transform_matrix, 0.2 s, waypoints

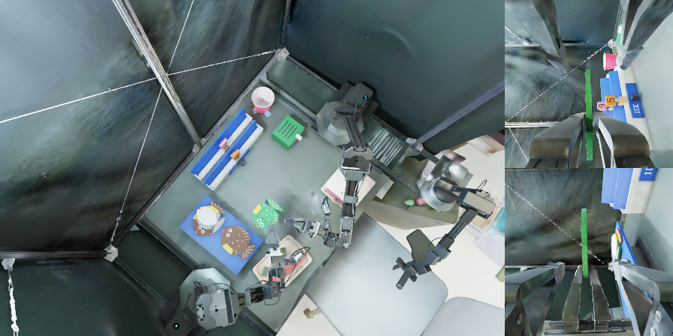R -76 43 198, 96 28 -2, -2 0 -100, 53. L -37 94 202, 65 -76 0, 0 1 -100, 6. Camera -40 195 1511, 14 -17 -97, -78 -62 -1
right matrix: 0.282 -0.016 0.959 -0.076 -0.959 -0.004 0.282 0.043 0.000 -1.000 -0.016 0.198; gripper: 0.053
left matrix: -0.758 0.004 0.653 -0.037 -0.652 0.010 -0.758 0.094 -0.009 -1.000 -0.005 0.202; gripper: 0.006

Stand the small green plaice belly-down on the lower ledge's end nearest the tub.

right matrix: 0.281 -0.014 0.960 -0.067 -0.960 0.002 0.281 0.046 -0.006 -1.000 -0.013 0.201; gripper: 0.054
left matrix: -0.762 0.005 0.648 -0.040 -0.648 0.003 -0.762 0.094 -0.005 -1.000 0.001 0.205; gripper: 0.000
